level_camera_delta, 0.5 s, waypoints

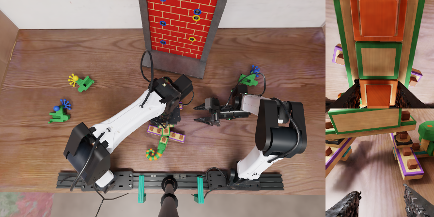R 135 803 263, -94 35 4, 4 0 100, 43. L 3 740 215, 2 100 -3, 100 -2 6, 30. Camera 873, -1 94 34, 100 1 0

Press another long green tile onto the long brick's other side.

R500500500500500500501 L502514501497500503489
